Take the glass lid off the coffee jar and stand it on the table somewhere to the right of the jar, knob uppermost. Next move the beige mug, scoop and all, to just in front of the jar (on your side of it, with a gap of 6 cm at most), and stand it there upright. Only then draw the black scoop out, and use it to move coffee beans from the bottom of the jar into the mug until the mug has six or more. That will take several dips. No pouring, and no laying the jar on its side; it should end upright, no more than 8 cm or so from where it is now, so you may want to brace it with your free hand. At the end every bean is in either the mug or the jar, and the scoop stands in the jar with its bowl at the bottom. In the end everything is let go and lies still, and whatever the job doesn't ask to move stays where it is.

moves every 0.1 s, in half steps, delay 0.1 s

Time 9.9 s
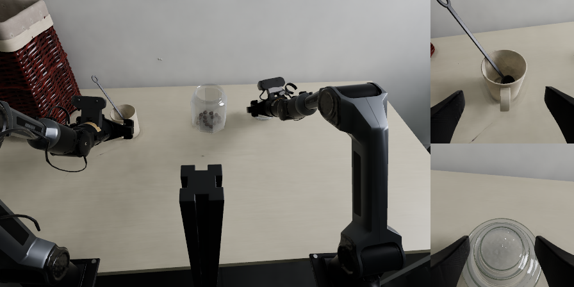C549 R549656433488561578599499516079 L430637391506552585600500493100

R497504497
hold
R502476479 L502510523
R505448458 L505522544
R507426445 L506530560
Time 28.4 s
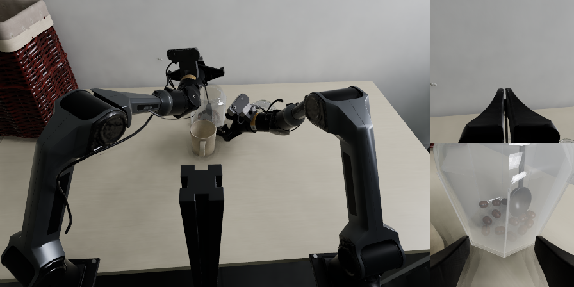C549 R509658413428548550557500582079 L493608432517506598597481485003

L544522506493552493499
L545522499493554495499
R496498498 L550522490493554498499
R496498498 L552522485492552500499
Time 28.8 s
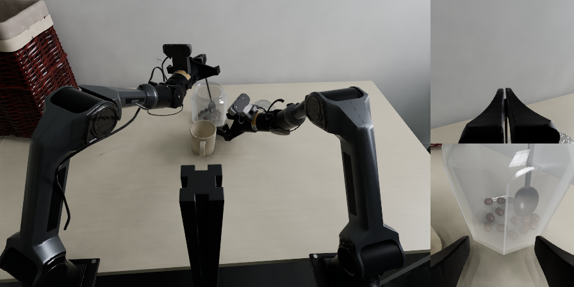C549 R510658414428548550557500582079 L496608435541504591589479461003

R496498498 L552524477489550499499
R496498498 L551526470489550499499
R496498498 L539528459492538500499
R496498498 L519524453494526503499
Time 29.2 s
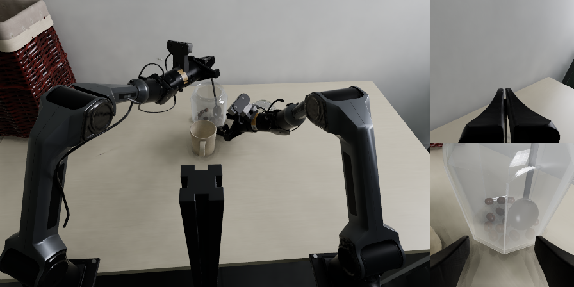C549 R509658414428548550557500582079 L502609431564506577576478439003

R496498498 L503524456492516497499
L493520460490510495499
L484522482484504488499
L480524499477502483499
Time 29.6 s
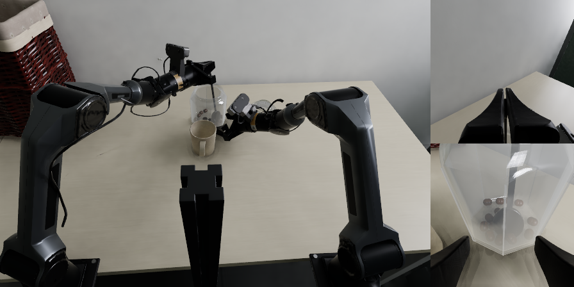C549 R509658414428548550557500582079 L502610426570506571570477433003

L474526513474500480499
L469528520476498479499
L465518527474496478499
L462510529473494476499
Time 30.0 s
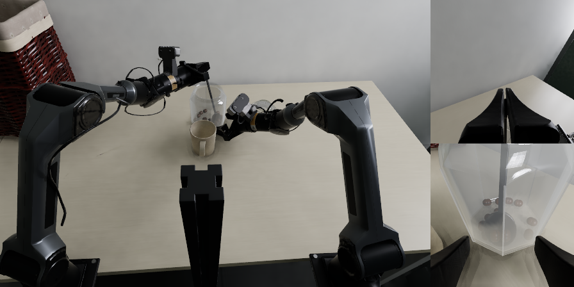C549 R509658414428548550557500582079 L497611428570506571568462437003

L456500532473494473499
L452496536472494472499
L446500538470494470499
L443504538469494469499
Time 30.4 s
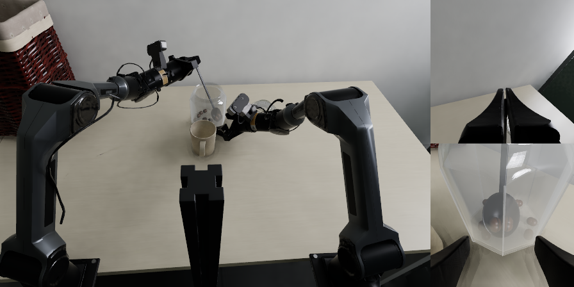C549 R509658414428548550557500582079 L489608433568504573563444445003

L431510528473482470499
L421514518476472471499
L416516506480460472499
L411512500480452472499
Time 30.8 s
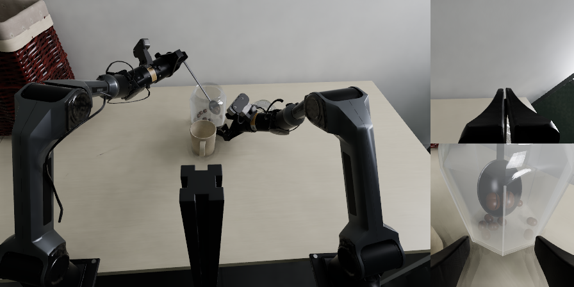C549 R509658414428548550557500582079 L479608437560503580556426461003

L436508501488466484499
L464510503492482494499
L487510501496494501499
L496514498496498504499
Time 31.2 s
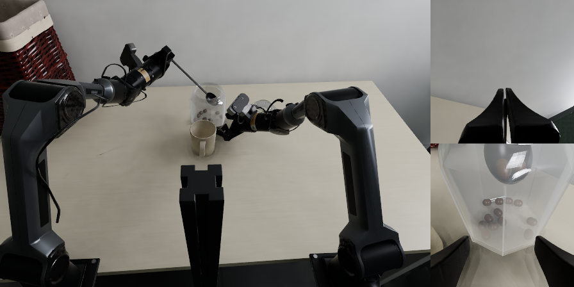C549 R509658414428548550557500582079 L470608438546502589552419474003

L496514498496498504499
L494514500496498504499
L497512500
L497508500
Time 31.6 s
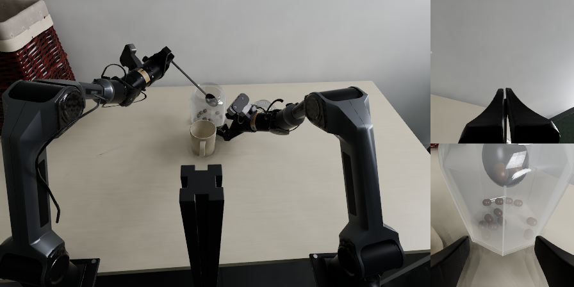C549 R509658414428548550557500582079 L469609437546503589553419476003

hold
hold
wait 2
L475486485500482492499
L453472469501466483499
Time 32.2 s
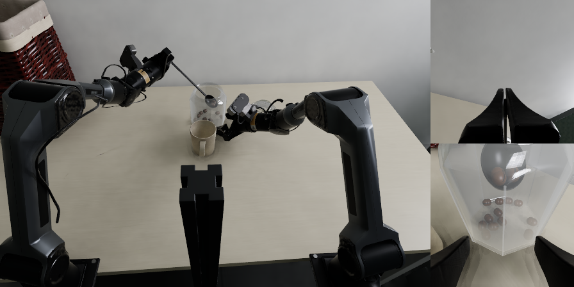C549 R509658414428548550557500582079 L468609437545504589554419477003

L440460458501462472499
L446450452505468463499
L459460437506482465499
L471474426504492469499
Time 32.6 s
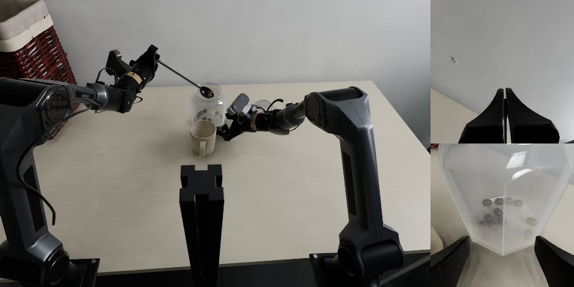C549 R509658414428548550557500582079 L458605430526501597545412489003

L487494409502500479499
L496506398502504487499
L509518397503506503499
L519524399502510514499
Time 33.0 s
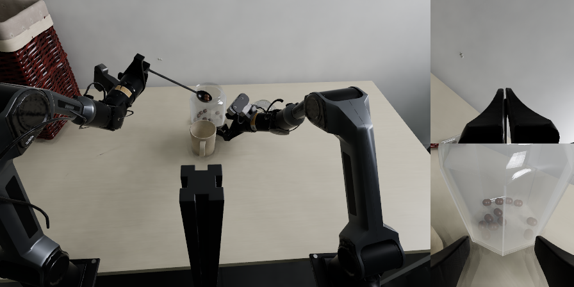C549 R509658414428548550557500582079 L454605415524499597537408490003

L536528424504512531499
L548528446506514543499
L566516472513518556499
L580506487518520565499
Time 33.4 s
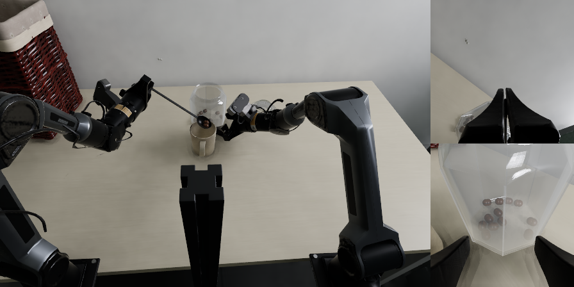C549 R509658414428548550557500582079 L459610403530504595552416487003

L591490490525522569499
L600480488529524571499
L604472478534526570499
L606466468538528568499
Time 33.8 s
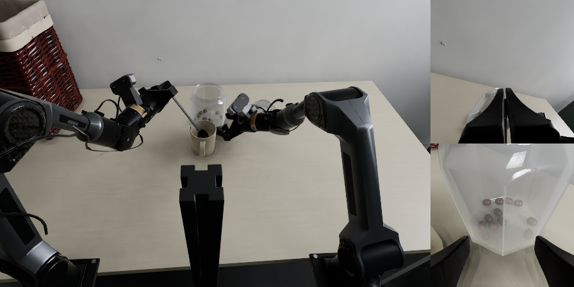C549 R509658414428548550557500582079 L473609400540505591577444469003

L605466458541528566499
L607470451542530564499
L606486444544530563499
L605496440544530563499
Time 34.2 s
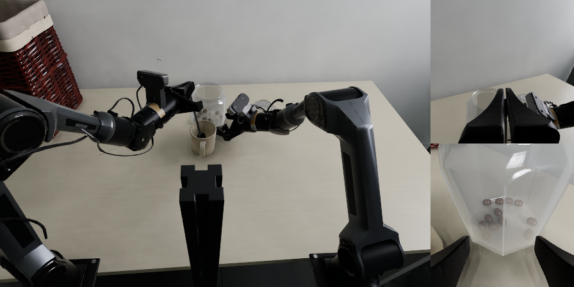C549 R509658414428548550557500582079 L490605393554504584584485447003

L605510434544530563499
L604522433542530564499
L566512459526518541499
L529498484511508517499
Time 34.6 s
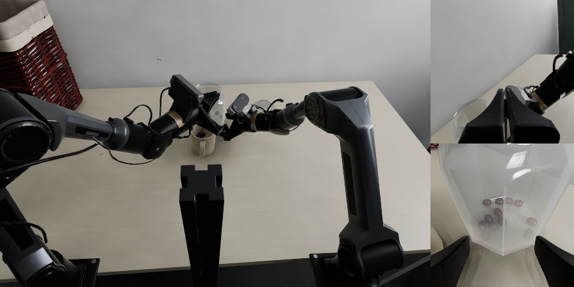C549 R509658414428548550557500582079 L506606383566506575571528435003

L489468515491494487499
L463442534480486467499
L437418549471480451499
L424412556466476442499
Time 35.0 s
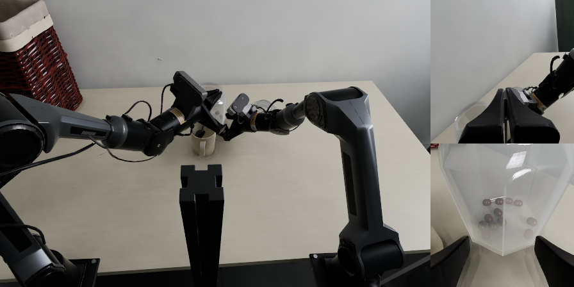C549 R509658414428548550557500582079 L504601384564506576574523436003

L421406553470478441499
L424404547476480444499
L438398554488484454499
L455394563497486464499
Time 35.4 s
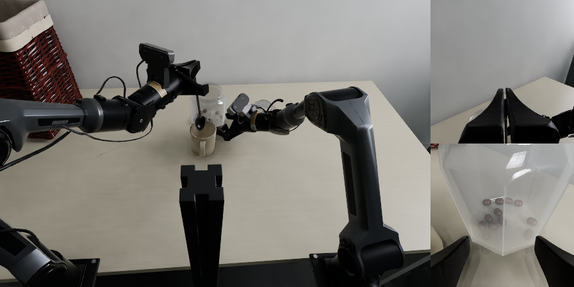C549 R509658414428548550557500582079 L491586393554500584584489447003

L479414581502488479499
L495436596505490487499
L509476611500492494499
L514506620497492497499
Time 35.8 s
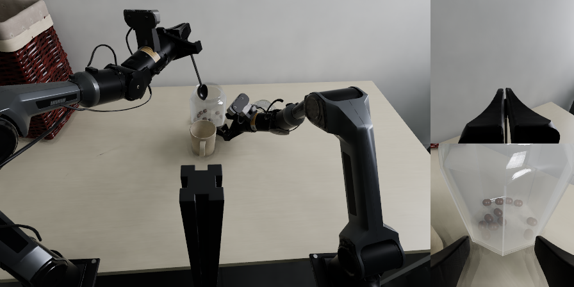C549 R509658414428548550557500582079 L487571407546491588586480453003

L516538601494494500499
L516558580494496503499
L517582555491498505499
L519594539488500508499
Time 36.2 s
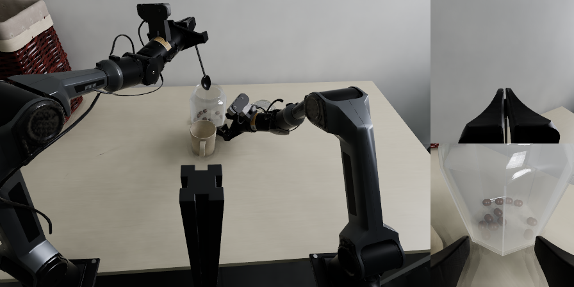C549 R509658414428548550557500582079 L489577422543494590587479456003

L527598532487502515499
L534594531485504519499
L527560521489504515499
L516532512494502508499
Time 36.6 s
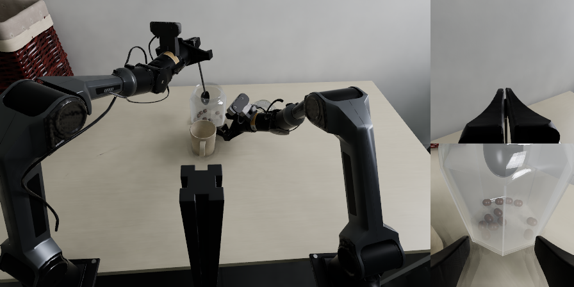C549 R509658414428548550557500582079 L491591427543504590589482458003

L513510502
L511500501
L511500501
L511500501
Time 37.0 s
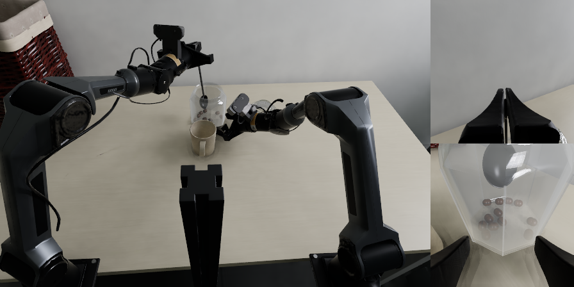C549 R509658414428548550557500582079 L492595428543508590589484458003

L508500500
L506502500
L503502500
hold
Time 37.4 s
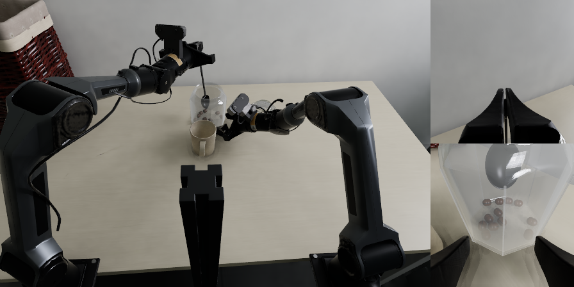C549 R509658414428548550557500582079 L493595428544508589589484458003

hold
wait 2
L515506505505512506499
L532516509509526513499
L540524512512534516499
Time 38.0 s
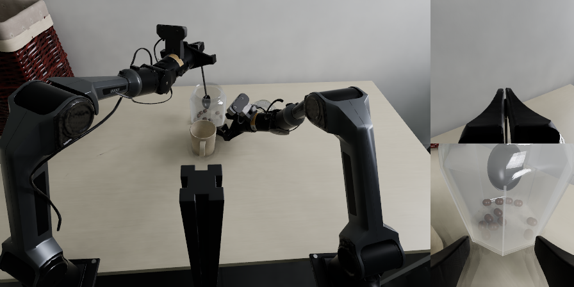C549 R509658414428548550557500582079 L494595429545508589589484457003

L538528512513538518499
L534532507512536516499
L531536501511534515499
L521536500508524509499
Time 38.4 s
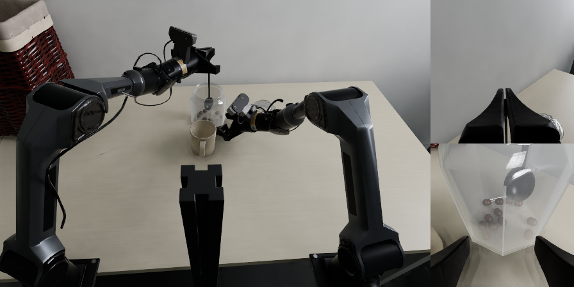C549 R509658414428548550557500582079 L502602430563508577577498436003

L510534499504514504499
L499528501503506500499
L494526503
L478520496500506497499
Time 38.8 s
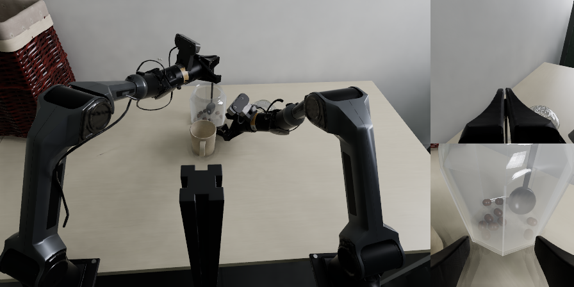C549 R509658414428548550557500582079 L505607430570508571571502430003

L461516490497512497499
L450512481490512492499
L445512472485508489499
L450518469478496482499
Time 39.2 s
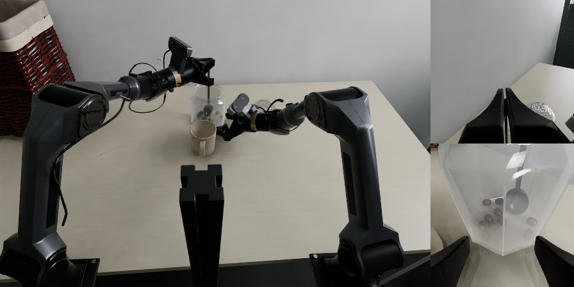C549 R509658414428548550557500582079 L501608428574507567567499426003

L457520471473486476499
L466520474474472478499
L476522476477462481499
L491520476484454485499
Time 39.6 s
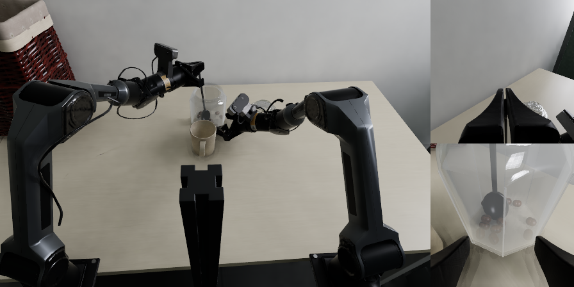C549 R509658413428548550557500582079 L493609424568505573573484433003

L501518475488452490499
L510518472486452491499
L514518471486452491499
L511518476489452494499
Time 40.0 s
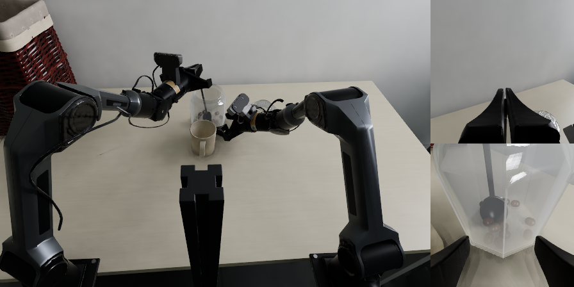C549 R509658413427548550556500583079 L493609421546505589587478456003

L501516486493448498499
L506514495493450498499
L513512502494452500499
L516510515496462501499
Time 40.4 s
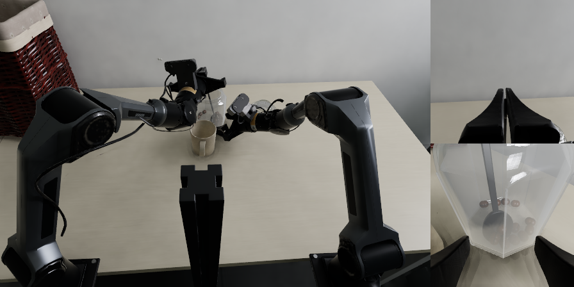C549 R509658413427548550556500583079 L496610419520506598595475482003

L523512522496470498499
L514512528496482493499
L507516526495490486499
L491520517495500477499
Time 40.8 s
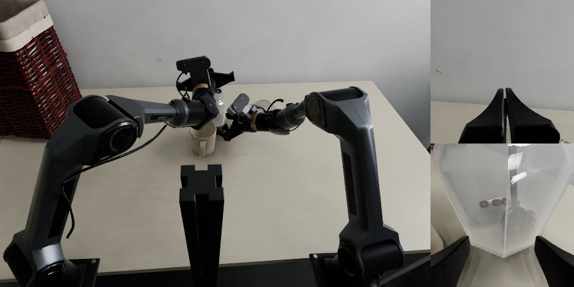C549 R509658414428548550557500582079 L497610424503506600597476498003

L478522512496508469499
L468522510496514463499
L466520507495518462499
L460506509492520461499
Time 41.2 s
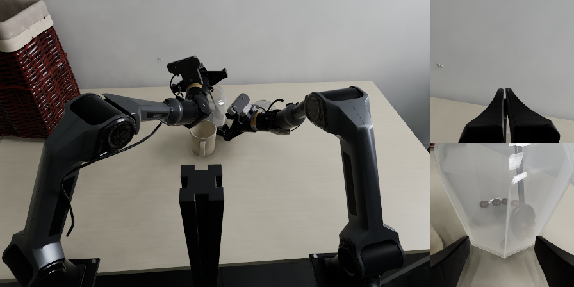C549 R509658414428548550557500582079 L492612427505505600593462497003

L453492513493520463499
L443482514496518460499
L436478513496514457499
L427482509495510456499
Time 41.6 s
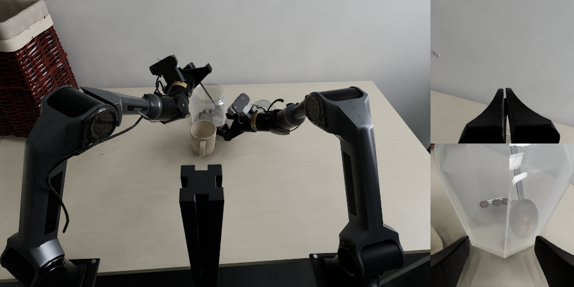C549 R509658414428548550557500582079 L484612429516506599582443491003

L422488509494508457499
L416492509492510459499
L415494510493510460499
L442496504496508474499
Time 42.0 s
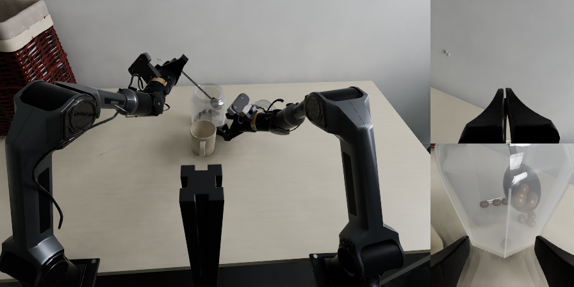C549 R509658414428548550557500582079 L472610431521505598565424490003

L470496500499504487499
L492494497
L496492496
L494492497
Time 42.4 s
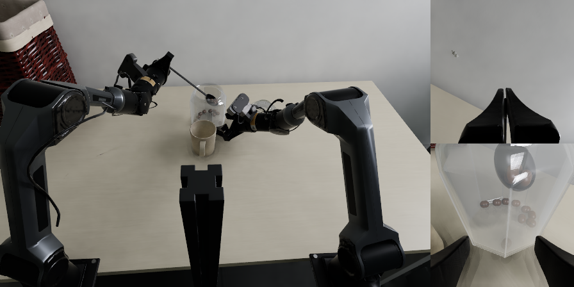C549 R509658413427548550556500583079 L466610432523505597558419490003

L494492497
L497492497
L497494497
L499496499
hold
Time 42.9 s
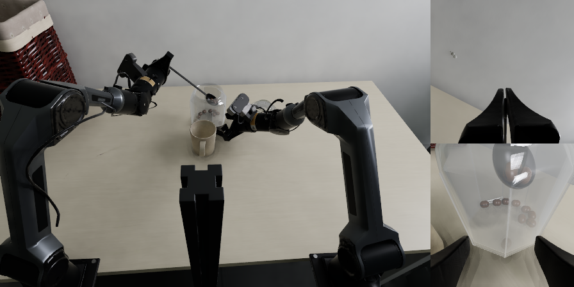C549 R509658413427548550556500583079 L466609432524504597558419489003

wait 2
L480480496501502486499
L461458492503504473499
L450452478503502462499
L451458464503500459499
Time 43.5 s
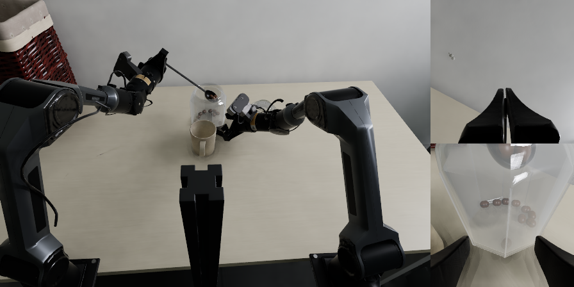C549 R509658413427548550556500583079 L463606430525501597550414488003

L465482437500500470499
L476500417500502479499
L487516406499504493499
L495524402499504501499
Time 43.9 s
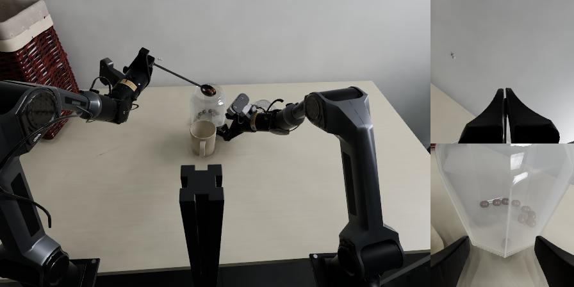C549 R509658413427548550556500583079 L457602420525497597535407488003

L508532411499506517499
L521536419500508530499
L539534445504510545499
L551532467506512554499
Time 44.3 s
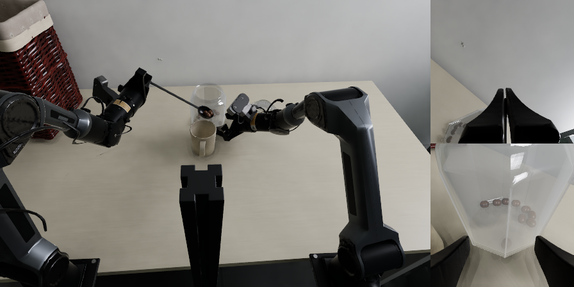C549 R509658413427548550556500583079 L458607405528500596543411487003

L567518485513516561499
L575510494515516567499
L585496493522518569499
L590486489528520569499
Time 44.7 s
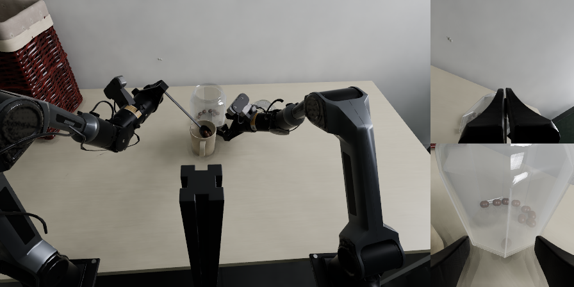C549 R509658413427548550556500583079 L469609401538503593568431475003

L593480477532522568499
L593474469535524565499
L595478459537524564499
L596484454538524563499
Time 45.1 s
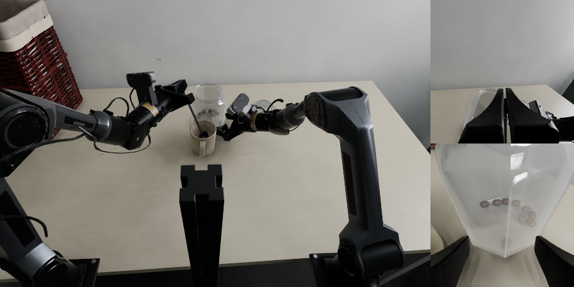C549 R509658413427548550556500583079 L484605397549502587582467454003

L597498447539526564499
L596508445539524564499
L592520441539524564499
L591530439539524564499
